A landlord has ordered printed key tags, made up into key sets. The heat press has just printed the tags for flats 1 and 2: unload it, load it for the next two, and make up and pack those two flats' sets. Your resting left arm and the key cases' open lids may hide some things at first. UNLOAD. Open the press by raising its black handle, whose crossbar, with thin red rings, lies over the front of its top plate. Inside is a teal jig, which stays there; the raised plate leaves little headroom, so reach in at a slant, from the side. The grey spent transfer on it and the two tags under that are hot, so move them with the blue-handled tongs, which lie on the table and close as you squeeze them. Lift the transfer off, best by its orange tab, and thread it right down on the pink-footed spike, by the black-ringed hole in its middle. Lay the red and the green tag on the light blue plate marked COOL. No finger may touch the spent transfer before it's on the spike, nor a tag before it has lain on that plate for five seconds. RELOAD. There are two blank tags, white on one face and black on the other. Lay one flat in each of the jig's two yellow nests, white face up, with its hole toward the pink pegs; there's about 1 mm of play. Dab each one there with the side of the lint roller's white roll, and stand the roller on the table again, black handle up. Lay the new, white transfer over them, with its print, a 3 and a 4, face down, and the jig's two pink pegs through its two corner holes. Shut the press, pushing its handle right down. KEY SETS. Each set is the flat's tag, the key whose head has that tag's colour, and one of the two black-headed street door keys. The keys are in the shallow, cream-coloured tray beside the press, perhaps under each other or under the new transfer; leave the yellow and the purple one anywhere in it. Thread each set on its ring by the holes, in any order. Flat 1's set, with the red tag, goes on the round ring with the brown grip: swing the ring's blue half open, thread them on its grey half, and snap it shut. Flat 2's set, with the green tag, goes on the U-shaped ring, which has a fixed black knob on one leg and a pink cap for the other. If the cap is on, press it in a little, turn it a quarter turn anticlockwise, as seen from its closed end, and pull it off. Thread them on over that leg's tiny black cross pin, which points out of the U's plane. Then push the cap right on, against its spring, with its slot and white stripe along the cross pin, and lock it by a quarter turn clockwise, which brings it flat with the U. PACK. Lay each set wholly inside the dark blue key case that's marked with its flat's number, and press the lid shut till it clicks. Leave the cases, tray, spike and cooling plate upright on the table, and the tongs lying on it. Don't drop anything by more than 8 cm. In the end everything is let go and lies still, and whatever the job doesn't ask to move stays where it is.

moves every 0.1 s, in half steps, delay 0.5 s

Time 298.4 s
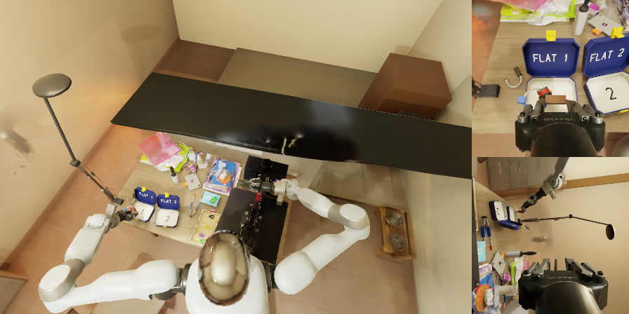C556 R505779398402505520497401510029e623725323 L349838376516584552595501469042e353724263

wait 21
L496522504
L494544508
L488556503
L484554501
L490540502
L500528502498500500490
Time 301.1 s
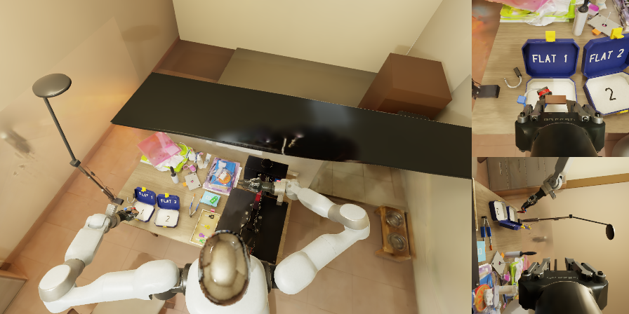C556 R505779398402505520497401510029e623725323 L349838377517584552595501469042e353725264

L508516508
L514512509
L516512509
L520516509
L516518507
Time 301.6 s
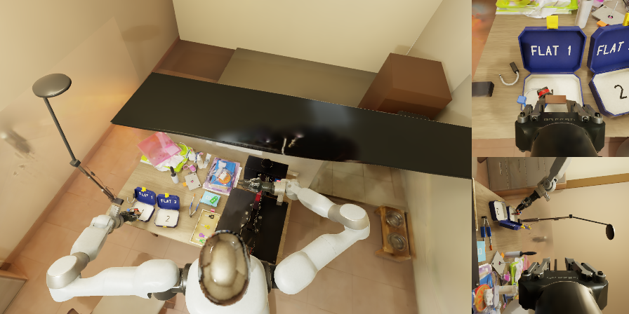C556 R505779398402505520497401510029e623725323 L349849379517584552595500469042e352728272

L512518503
L508516502
L502510498
L500508498
L500512500
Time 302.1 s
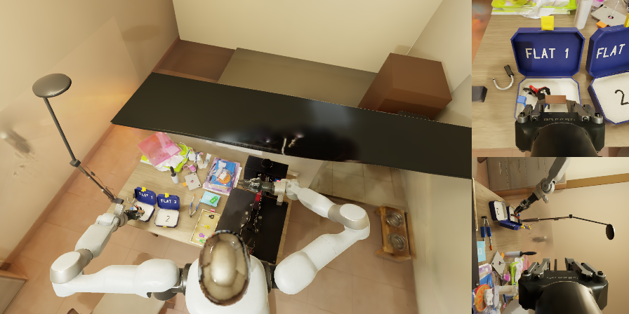C556 R505779398402505520497401510029e623725323 L353852383517584552595500469042e352729275

L502514502
L502514500
L498510498
L498506496
L496502496
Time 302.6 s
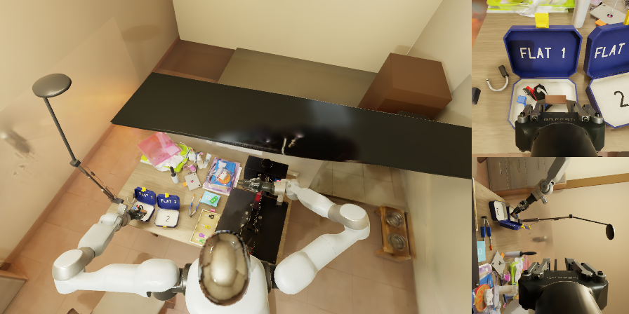C556 R505779398402505520497401510029e623725323 L355854384517584552595500469042e352730278

L496502496498500500514
L496502496498500500514
L496502498500500500511
hold
hold
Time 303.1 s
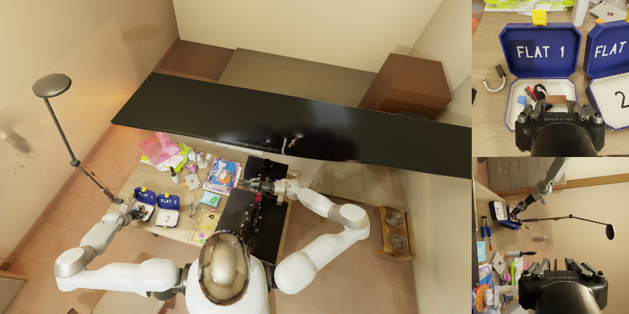C556 R505779398402505520497401510029e623725323 L356856385517584552595500468042e352731279

hold
hold
hold
hold
hold
